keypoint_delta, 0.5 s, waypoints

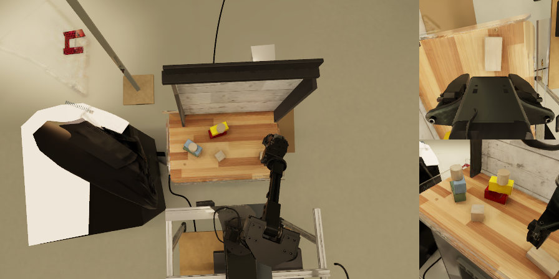R 184 836 92, -1 100 -2, -12 -2 -99, 51. Camera 910, 0 99 16, 100 0 0

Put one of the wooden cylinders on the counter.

R356458576493498510515501500
